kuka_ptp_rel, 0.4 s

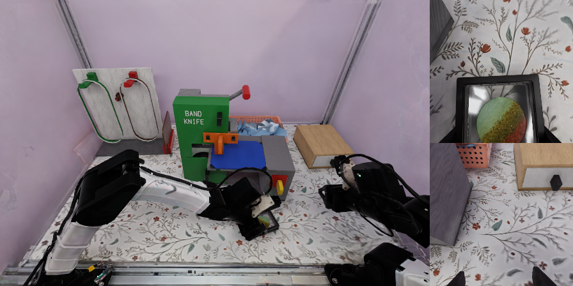R joints 27 32 26 -38 15 14, 213 -344 131, 76 7 -64, 9 -100 0, 61. L joints -70 129 86 -8 3 2, 172 -133 17, 15 -63 -76, -97 -26 3, 70. Camera -174 6 647, 77 1 -64, 0 -100 -1

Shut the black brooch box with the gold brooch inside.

R: GRIP(60.2)
L: PTP_REL {A1 -0.01, A2 0.04, A3 0.29, A4 -0.44, A5 0.00, A6 -0.12}
L: GRIP(89.7)
